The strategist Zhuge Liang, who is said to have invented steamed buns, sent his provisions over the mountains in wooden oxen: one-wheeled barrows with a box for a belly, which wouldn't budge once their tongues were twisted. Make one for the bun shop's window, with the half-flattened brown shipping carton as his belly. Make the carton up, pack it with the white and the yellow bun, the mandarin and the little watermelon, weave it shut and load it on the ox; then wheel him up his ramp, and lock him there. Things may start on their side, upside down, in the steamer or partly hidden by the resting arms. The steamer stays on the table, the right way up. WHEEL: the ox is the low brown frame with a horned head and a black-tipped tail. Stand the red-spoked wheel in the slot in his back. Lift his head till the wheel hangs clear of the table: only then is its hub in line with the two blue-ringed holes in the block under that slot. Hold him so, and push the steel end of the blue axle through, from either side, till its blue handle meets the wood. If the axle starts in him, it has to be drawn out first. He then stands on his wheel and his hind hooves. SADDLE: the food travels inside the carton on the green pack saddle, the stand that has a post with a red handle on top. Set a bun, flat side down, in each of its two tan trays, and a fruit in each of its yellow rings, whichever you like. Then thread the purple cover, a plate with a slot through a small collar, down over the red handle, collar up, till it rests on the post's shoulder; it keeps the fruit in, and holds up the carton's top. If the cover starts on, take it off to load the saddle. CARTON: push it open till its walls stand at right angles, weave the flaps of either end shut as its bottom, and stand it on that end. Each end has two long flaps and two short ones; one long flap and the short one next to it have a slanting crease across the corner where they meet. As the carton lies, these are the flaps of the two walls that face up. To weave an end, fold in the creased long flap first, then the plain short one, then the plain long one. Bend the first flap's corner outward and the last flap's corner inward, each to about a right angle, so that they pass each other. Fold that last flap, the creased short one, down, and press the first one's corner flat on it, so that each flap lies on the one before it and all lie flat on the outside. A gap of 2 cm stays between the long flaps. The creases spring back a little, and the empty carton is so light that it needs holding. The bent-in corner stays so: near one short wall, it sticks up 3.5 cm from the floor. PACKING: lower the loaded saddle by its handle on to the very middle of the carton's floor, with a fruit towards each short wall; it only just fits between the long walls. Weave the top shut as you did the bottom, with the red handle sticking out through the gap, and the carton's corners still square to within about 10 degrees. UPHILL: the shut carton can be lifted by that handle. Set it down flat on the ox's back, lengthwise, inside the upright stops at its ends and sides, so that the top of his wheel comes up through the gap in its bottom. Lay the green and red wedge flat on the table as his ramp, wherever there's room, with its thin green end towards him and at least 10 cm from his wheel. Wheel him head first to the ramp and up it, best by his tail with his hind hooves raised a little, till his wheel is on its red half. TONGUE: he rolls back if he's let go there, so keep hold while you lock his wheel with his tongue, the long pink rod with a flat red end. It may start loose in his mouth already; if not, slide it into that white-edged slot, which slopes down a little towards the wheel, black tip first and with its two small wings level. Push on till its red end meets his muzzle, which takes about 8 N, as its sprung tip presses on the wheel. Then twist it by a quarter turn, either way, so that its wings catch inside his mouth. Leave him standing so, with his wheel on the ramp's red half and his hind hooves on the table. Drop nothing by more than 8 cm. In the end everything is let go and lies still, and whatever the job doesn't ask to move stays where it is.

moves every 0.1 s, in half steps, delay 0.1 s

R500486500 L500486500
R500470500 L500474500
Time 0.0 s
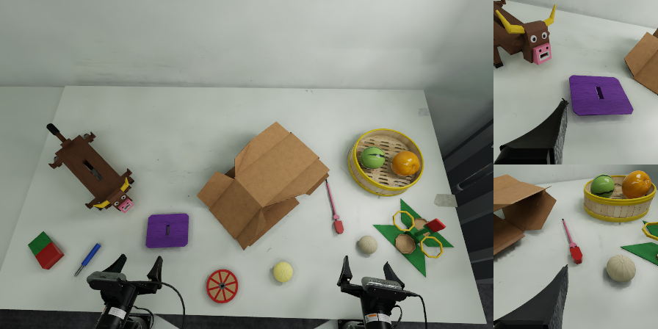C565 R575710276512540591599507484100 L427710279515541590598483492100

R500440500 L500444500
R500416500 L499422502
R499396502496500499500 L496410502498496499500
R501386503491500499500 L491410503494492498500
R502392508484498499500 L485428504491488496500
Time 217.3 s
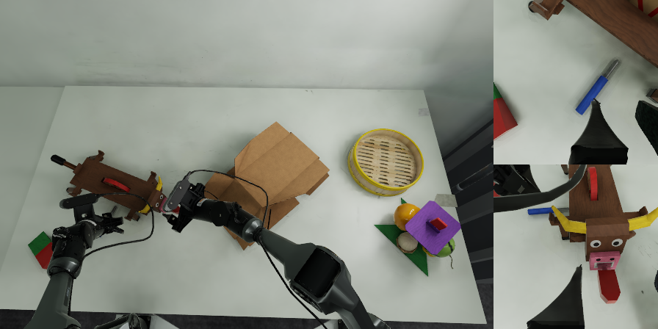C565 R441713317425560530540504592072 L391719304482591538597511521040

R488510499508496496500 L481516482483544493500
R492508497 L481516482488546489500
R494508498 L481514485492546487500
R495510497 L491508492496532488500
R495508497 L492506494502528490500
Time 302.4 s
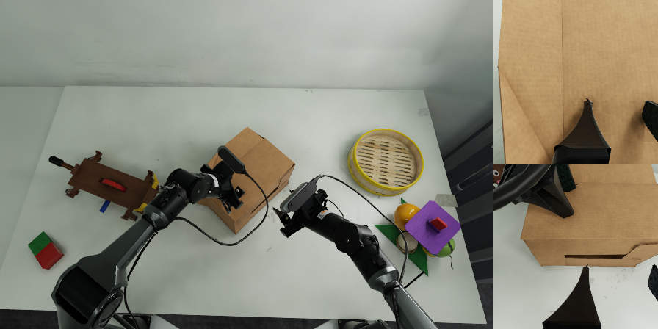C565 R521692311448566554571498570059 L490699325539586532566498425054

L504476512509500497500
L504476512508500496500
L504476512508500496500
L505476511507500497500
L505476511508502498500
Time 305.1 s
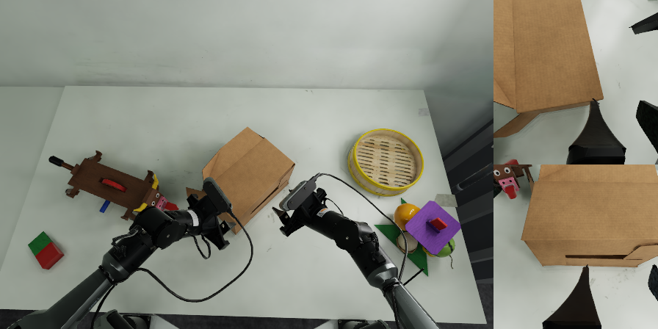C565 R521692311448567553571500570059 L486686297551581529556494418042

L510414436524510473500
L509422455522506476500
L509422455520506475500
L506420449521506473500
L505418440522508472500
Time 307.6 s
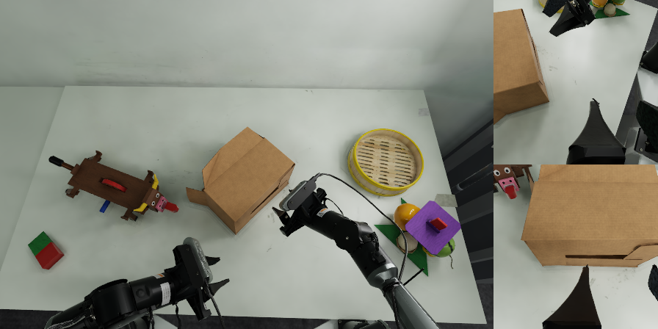C565 R521692311448567553571500570060 L484673266567569529543496410042

L509444504512500479500
L509442504512500479500
L508442506512500479500
L508442506512500479500
L508442506512500479500
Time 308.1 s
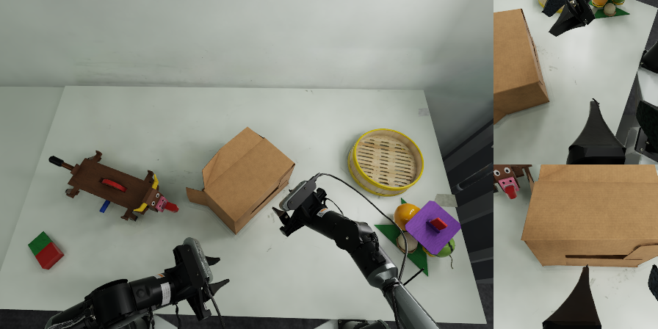C565 R521692311448567553571500570060 L484674266567569529544496410042

L508442506512500479500
L508442506512502479500
L509442504512502479500
L509450504510500482500
L508454503509500484500
L507456505507500486500
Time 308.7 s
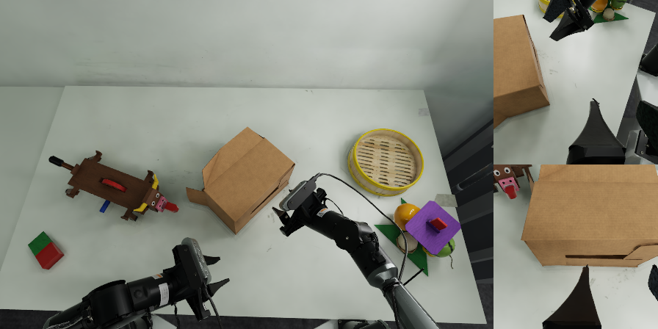C565 R521692311448567553571500570060 L485672266568567530543496410042

L507456505507500486500
L507456505507502486500
L507456505507500486500
L508456503507502486500
L508456503507500486500
L507456505507500486500
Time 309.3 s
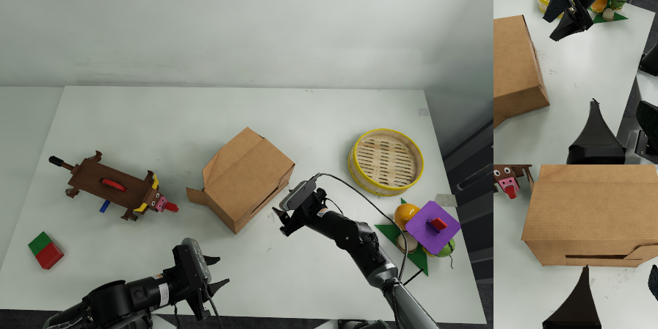C565 R521692311448567553571500570060 L485672266568567530543496410042

L507456505507500486500
L507456505507500486500
L500500500500500500500
hold
L500496500
L503486502
L503482502503500495500
L503480502505500493500
L503480502503500492500
L505480503505500493500
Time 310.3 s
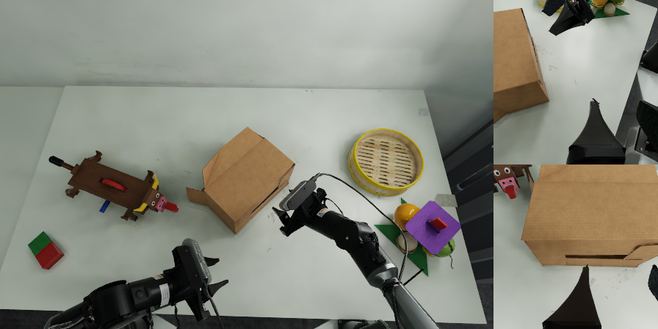C565 R521692311448567553571500570060 L484674265567569529544496410042

L506480502505500493500
L505480503505500493500
L505478503505502493500
L505478503505502493500
L505478503505502493500
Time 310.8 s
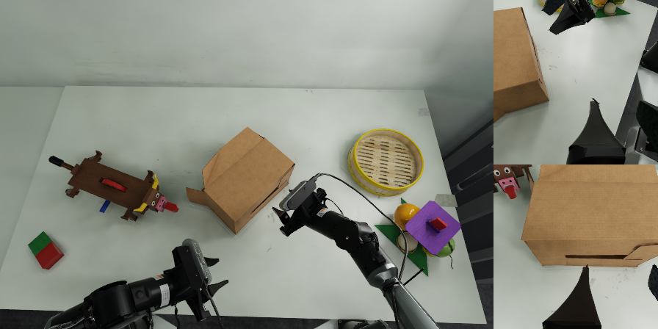C565 R521692311448567553571500570060 L484674265567569529543496410042

L506478502503500492500
L506478502503500492500
L506478502503500492500
L505478503503500492500
L505478503503500492500
L506478502503500492500
L506478502503500492500
L509462504506500487500
L513446506510500482500
L516432509512500476500
L518420510514502473500
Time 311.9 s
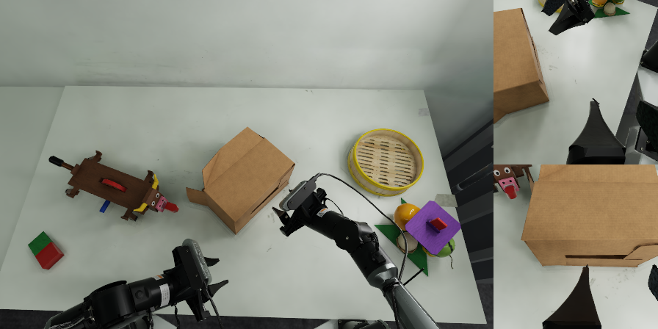C565 R521692311448567553571500570060 L484673266567568530543496410042

L516426509513502475500
L513438506512502479500
L509448504510500482500
L508452503509500484500
L507452505507500483500
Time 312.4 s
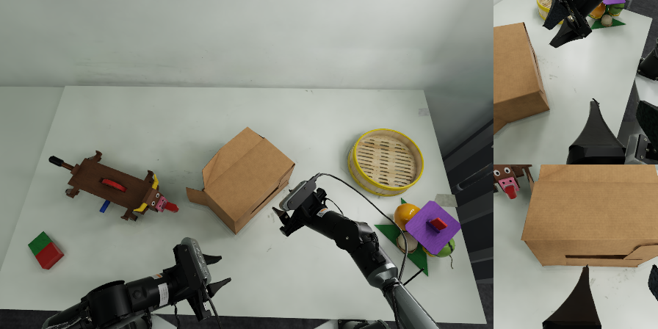C565 R521692311448567553571500570060 L486670266570564531543497410042

L507452505509500484500
L507452505509500484500
L505452503509500484500
L505452503509500484500
L507454505507500486500
L507454505507500486500
L507454505507500486500
L505456503507500486500
L505456503507500486500
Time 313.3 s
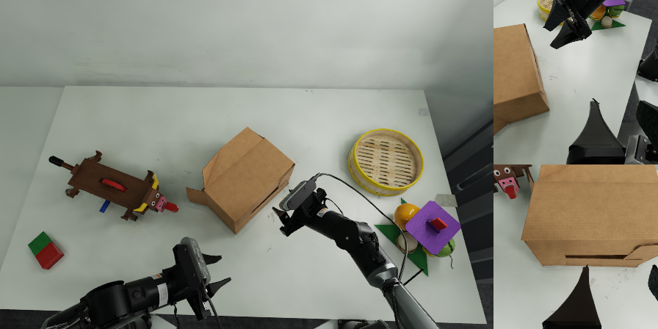C565 R521692311448567553571500570060 L486669266571563531543497410042

L505464503506500487500
L505468503505500489500
L503470502505500489500
L503470502507500490500
L503470502507500490500
L503470502505500489500
L503470502505500489500
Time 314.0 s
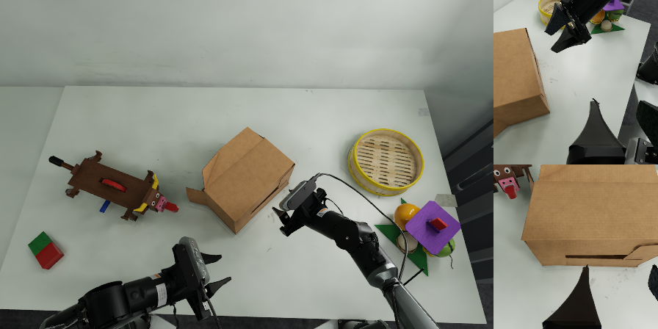C565 R521692311448567553571500570060 L486668266572562532543497410042

L503470502505500489500
L503472502506500492500
L503472502506500492500
L503472502504500491500
L503472502504502491500
L503474502504502491500
L504472501506502492500
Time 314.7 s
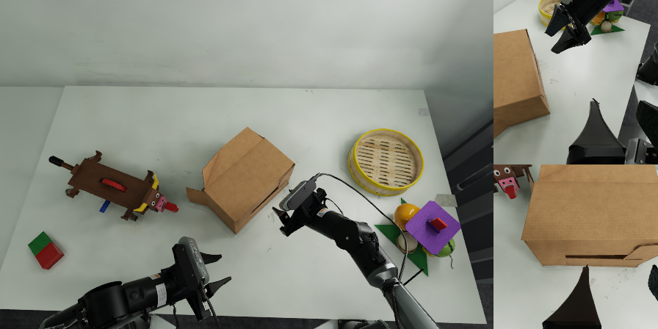C565 R521692311448567553571500570060 L486667266572562532543497410042

L504474501504500491500
L503474502504500491500
L503474502504500491500
L503474502506500492500
R492500509 L503474502504500491500
R482502519 L503474502506500492500
R468502532 L503474502506500492500
R457504541 L503474502506500492500
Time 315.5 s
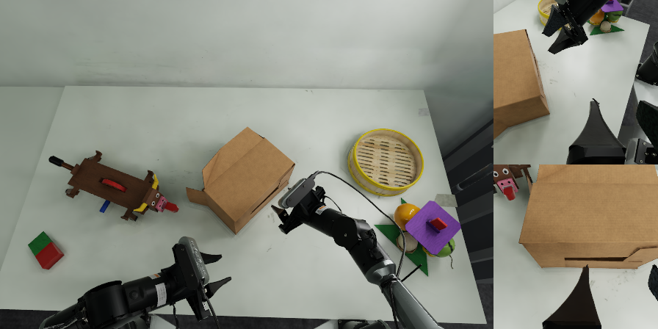C565 R519693314448567552571501570060 L486667266572562532543496410042

R454504546 L503474502504500491500
R453504547 L503474502504500491500
R459506542 L503474502506500492500
R462510537 L503474502506500492500
R473522525 L503474502506500492500
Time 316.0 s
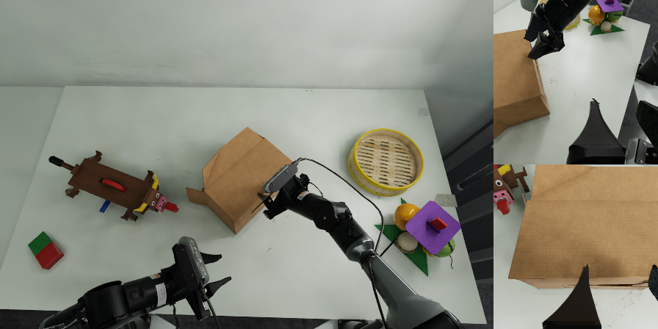C565 R510694323448568552571501570060 L486667267572562532543497410042

R483530515 L503474502504500491500
R491532506 L504474501504500491500
R494534501 L504474501504500491500
R497528498 L503474502506500492500
R498518496 L504474501506502492500
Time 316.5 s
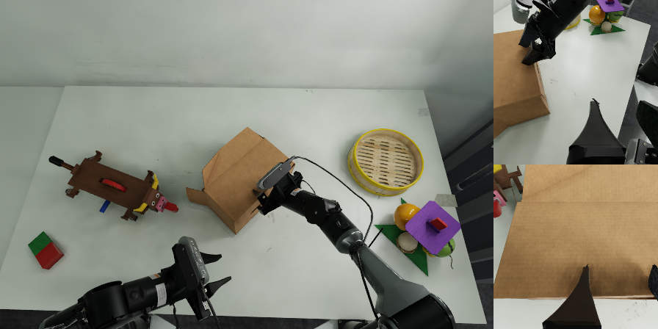C565 R508699326448567553572501570060 L486667267572562532543496410042

R507512486 L503474502506502492500
R517512475 L503474502506502492500
R525514464 L503474502504500491500
R532514457 L504474501504500491500
R536518455 L504474501504500491500
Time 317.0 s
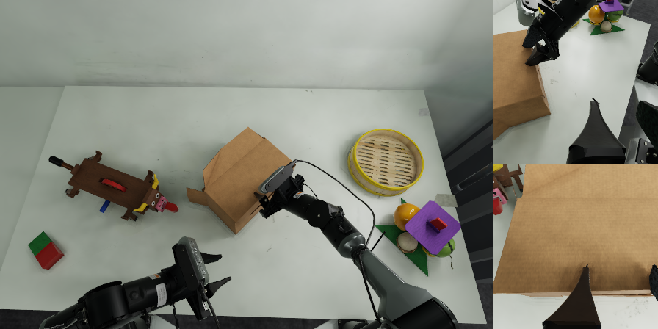C565 R510699322447566554572501569060 L486667267572562532543497410042

R538520456 L504474501504500491500
R539524454 L503474502504500491500
R537526453 L503474502504500491500
R537530453 L503474502504500491500
R536534455 L503474502504500491500
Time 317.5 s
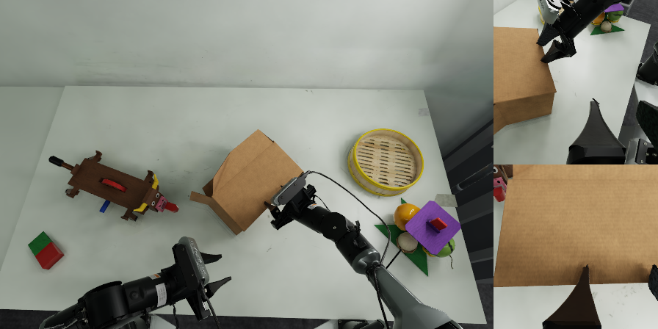C565 R517700316447565555572500569060 L486667267572562532543497410042

R535538456 L504474501504500491500
R534540455498496496500 L504474501504500491500
R534544455496498495500 L503474502504500491500
R532548457496496495500 L503474502504500491500
R531546458496496495500 L503474502504500491500
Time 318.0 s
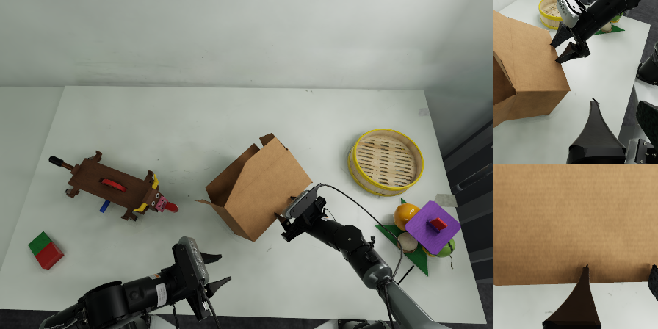C565 R524706309448566554572500569060 L486667267572562532543497410042

R530538460 L504474501504500491500
R525528457 L504474501504500491500
R522522454 L503474502506500492500
R520520453 L503474502506500492500
R520518453 L503474502504502491500
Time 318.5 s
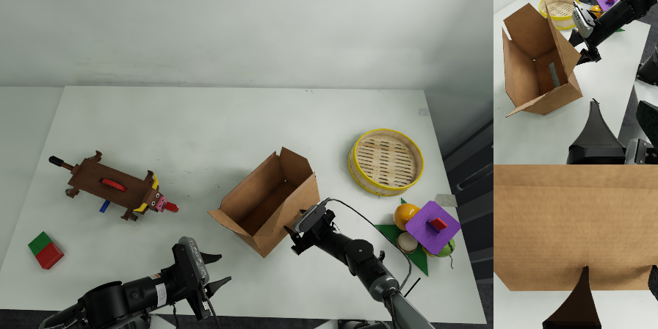C565 R531712302450568554573499569060 L486667267572562532543497410042

R522518454 L503474502504502491500
R524516455 L504474501506502492500
R526510455 L504474501504500491500
R526504455 L503474502504500491500
R527494453 L503474502504500491500
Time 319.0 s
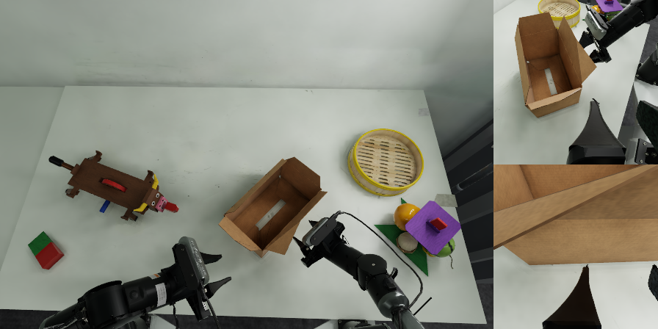C565 R537714295450567555574499568060 L486667266572562531543497410042

R527490451499496502500 L503474502506500492500
R524474448500504507500 L503474502504500491500
R521460449500510510500 L503474502506500492500
R520448450503514509500 L503474502506500492500
R523446450504518508500 L503474502506500492500
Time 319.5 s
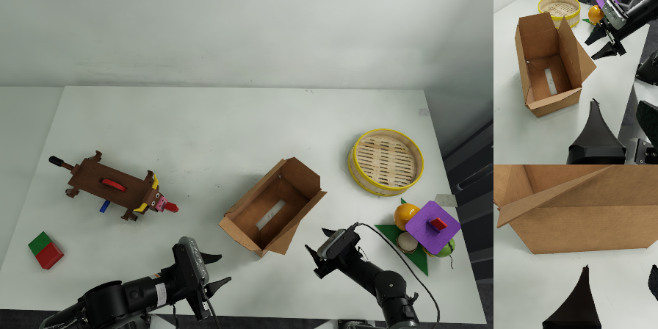C565 R544706288451563561577499564060 L486667266572562532543496410042

R525440449506520502500 L503474502504500491500
R527434451506522499500 L503474502504500491500
R529430452502524494500 L503474502506500492500
R530432453497526493500 L503474502506500492500
R525446464490522493500 L503474502506500492500
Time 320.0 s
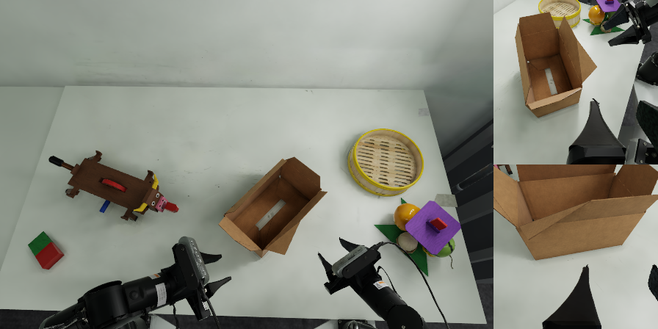C565 R549691279462559571586494550060 L486667267572562532543497410042

R520458475486516495500 L503474502504500491500
R516464484485514497500 L504474501504500491500
R514464487487514498500 L504474501504500491500
R513462492493518503500 L503474502506500492500
R516462494499520504500 L503474502506502492500
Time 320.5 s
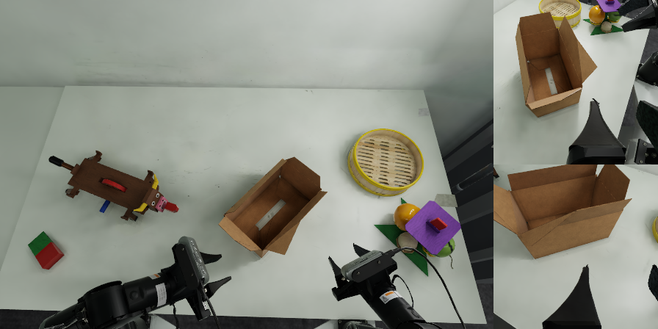C565 R553682276471565571591496541060 L486667267572562532543496410042

R515464496505520506500 L503474502506502492500
R514462497512518508500 L504474501504500491500
R511468498512514508500 L504474501504500491500
R509474497510510507500 L503474502504500491500
R507482497508506503500 L503474502504500491500
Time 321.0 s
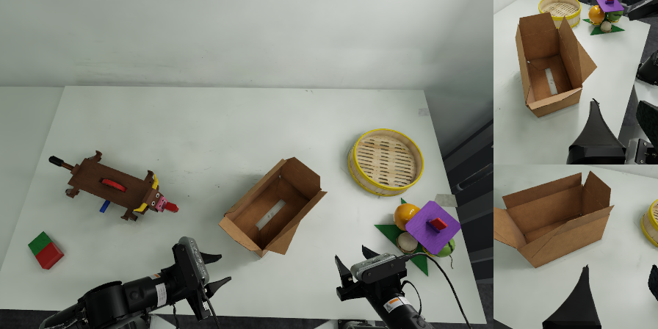C565 R555676275475561575595501531060 L486667267572562532543497410042

R506488499506504502500 L503474502506500492500
R504494498 L504474501504500491500
R504494498 L503474502504500491500
R503494499 L503474502504500491500
R503496499 L503474502506500492500
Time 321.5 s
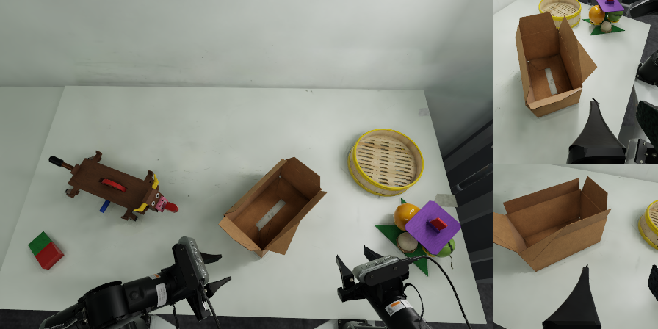C565 R555675275475560576595501530060 L486667267572562532543497410042

R504496501 L503474502506500492500
R504496501 L503474502506500492500
R503496499 L503474502504502491500
R503496499 L504474501504502491500
R503496499 L504474501506502492500
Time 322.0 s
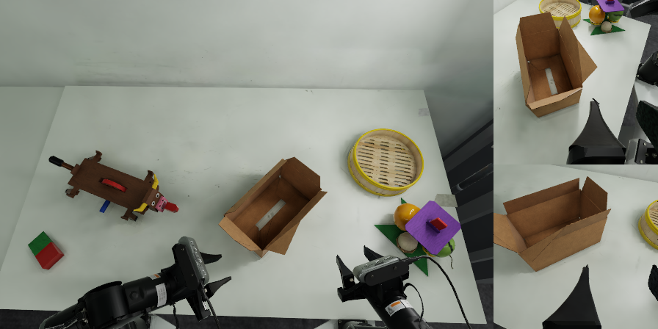C565 R555675275475560576595501530060 L486667266572562532543497410042

R503496499 L504474501504500491500
R504496501 L503474502504500491500
R504496501 L503474502504500491500
R502496501 L503474502506500492500
R502498501 L503474502504500491500
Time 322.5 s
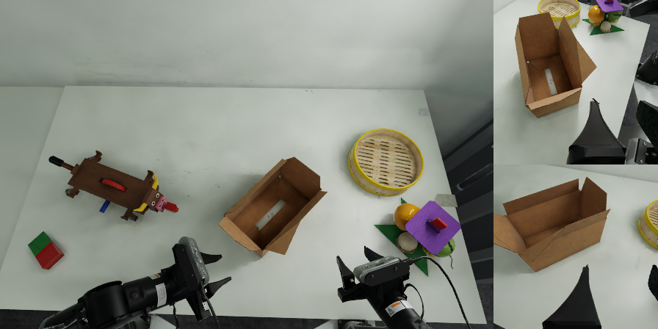C565 R555675275476560577596501529060 L486667266572562532543497410042

L503474502504500491500
R502496501 L505474511506498495500
R502498501 L506476516507496497500
L509480533509490504500
L510486546511486512500
R502498501 L512494560511482522495
L514498568512478528495
L515506576514476529500
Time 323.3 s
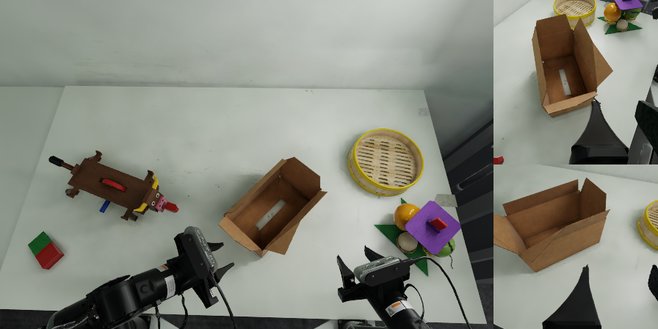C565 R555675275476559577596501529060 L488667276561567542551507414037

L516514582516474530500
L512506557511482520500
L515510556511484520500
L517518560511484520500
L516518557510484517500
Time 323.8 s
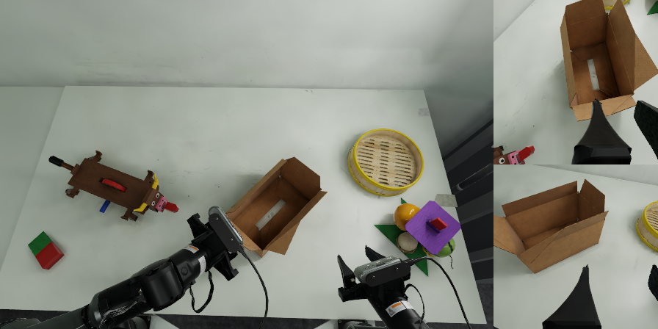C565 R555674275476559577596501529060 L491672289540574554559523423037

L517526560511484520500
L517526563512484518500
L517526563510484517500
L511514547508488510500
L509508540507490507500
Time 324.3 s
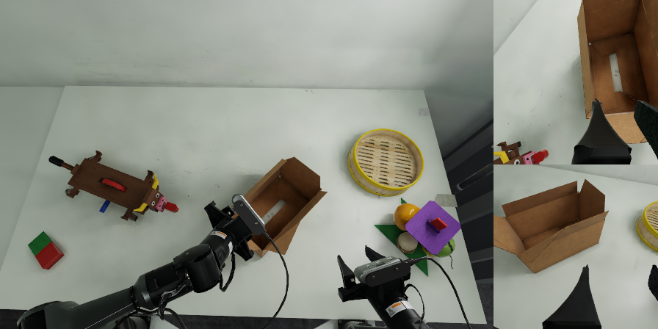C565 R555674275476559577596501529060 L494681299524576560562536430037

L507504536507490507500
L507506536507490507500
L507504532507492507500
L505500528507492505500
L502494521506494502500
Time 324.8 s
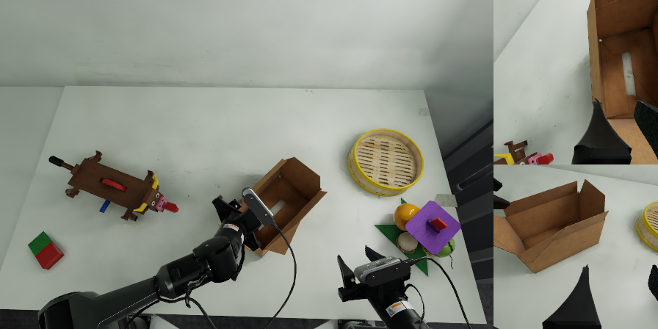C565 R555674275476559577596501529060 L496685304516576563562542434037

L504494519504494501500
L504494519504496501500
L504496522505496503500
L503496524505494503500
L502492518504496501500
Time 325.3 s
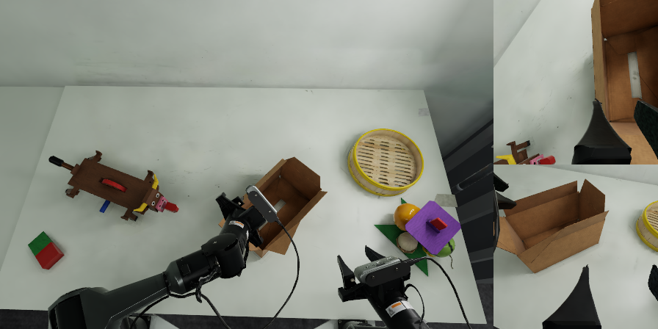C565 R555674275476559577596501529060 L497687307512576564562544436037

L501490513
L499486509
L499486509
L499486509
L500486507
L500486507
L500486507
L502486508
L500486507
L500488507
L501488506
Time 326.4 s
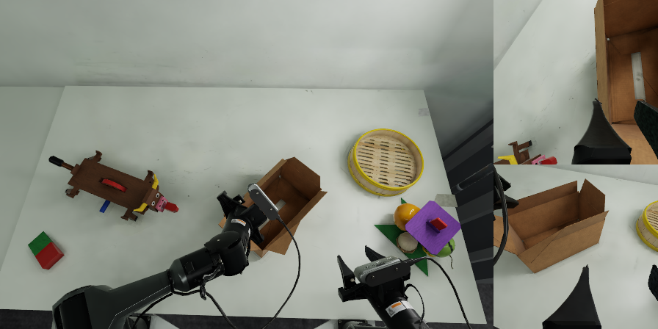C565 R555675275476559577596501529060 L497687308512575565563545436037

L501488506
L501488506
L501490506
L501490506
L499492504
L499492504
L499492504
L499492504
L501492503
L501492503
L501494503
L499496502
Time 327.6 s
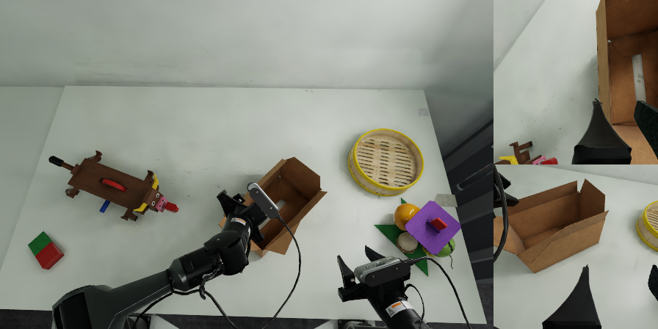C565 R555675275476559577596501529060 L497686309512575565563545437037

L499496502
L499496502
L499496502
L499496502
L499496502
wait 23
R506500502500502500500 L501510506
R510502502502506501500 L500518510499498502500
R514504505502508501500 L500530517
R518504505502512501500 L505544521496500502500
R530508509502518501500 L508556523
R538510512502524501500 L507564522495502504500
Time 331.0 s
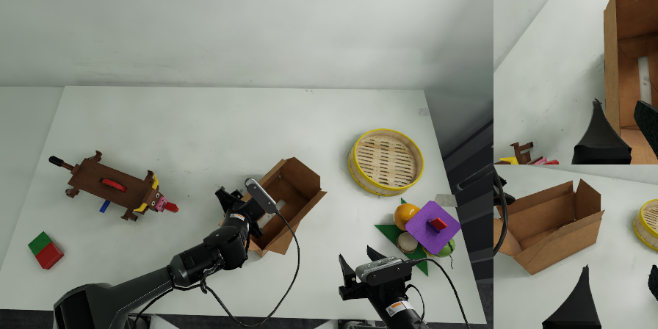C565 R557675275480558579597501524060 L496688312511575566565545439037

R542510512503528502500 L506558519495500504500
R542510512503528502500 L506552516495500504500
R535506512503522502500 L506538509
R527504514502518501500 L505528503
R524504512502516501500 L506524499498504503464
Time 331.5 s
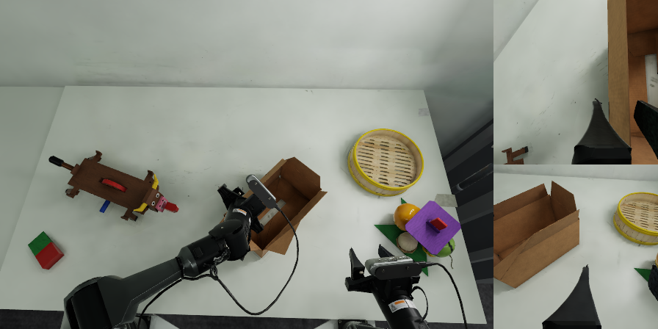C565 R564677278492557582600502508060 L496694315509576565565544439037

R525506510500516500500 L506522499498504503464
R535512512497522501500 L504528498496504499479
R541514514497528501500 L503536499494504498500
R557520520496538502500 L502534501485504490500
R567524522496544502500 L502530501477504484500
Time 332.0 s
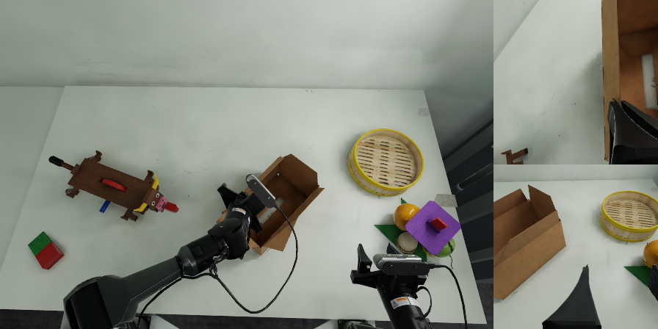C565 R571679280504556583600503493060 L495695317510576564565544438003

R578526525494548501500 L501528498470504477498
R582528525493550500500 L502528497466504472498
R585528525493550500500 L503528495463504469498
R587528526491548499500 L506528495461502468498
R560520519493532500500 L510530490470500477498
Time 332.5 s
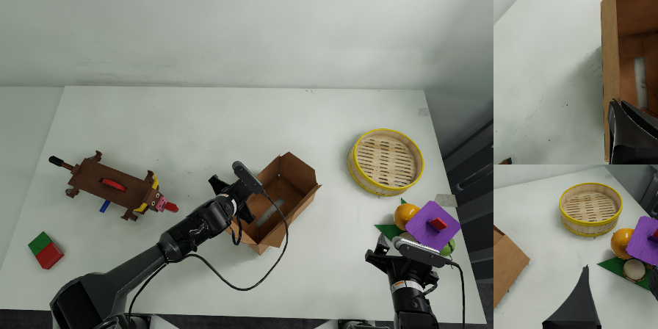C565 R587684285530560574592503460060 L493694319526583550569521431003

R561520518493532500500 L510532490470500480498
R570522519493534500500 L507534493469502478498
R563518517494530501500 L507534493472502481498
R567516519494530501500 L507534493470502480498
R574516522494532501500 L506536495470502480498
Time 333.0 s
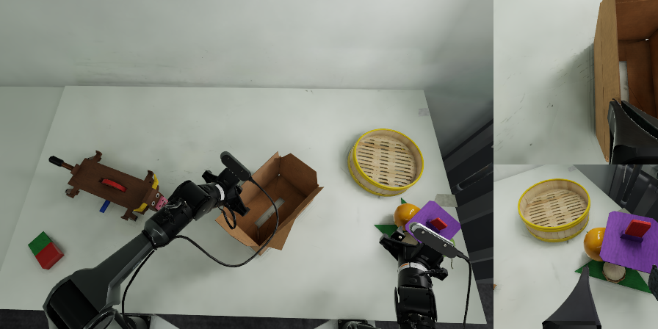C565 R599689288544564563582501442060 L492693320538584539571501429003

R567512522497528501500 L506536495471502482498
R572512523500528500500 L505536496468504480498
R578514525500528500500 L503538499465504476498
R572512523500526500500 L504538498462506474498
R560508519500520500500 L504538498462506474498
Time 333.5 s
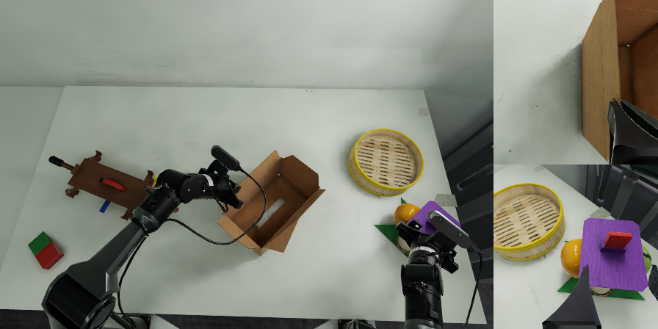C565 R613695292554567551568500427060 L491693321553581525569477431003

R536502511500512500500 L505538496464504475498
R523496506500508500500 L505538496467506477498
R512494504 L508532491478506490498
R510494502 L512526489488504499498
R509496501 L516522484500504510498
